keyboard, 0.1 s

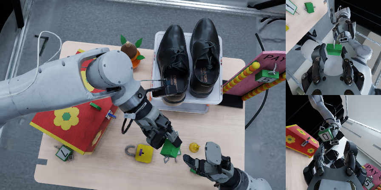R 137 628 -3, -76 -46 46, 62 -74 27, 68. L 71 623 28, 61 51 -61, 59 -80 -8, 46. Camera 943, 0 97 24, 100 0 0

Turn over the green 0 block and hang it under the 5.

R> a4 s3 q1 l1 L> r1 k1 q1 x14
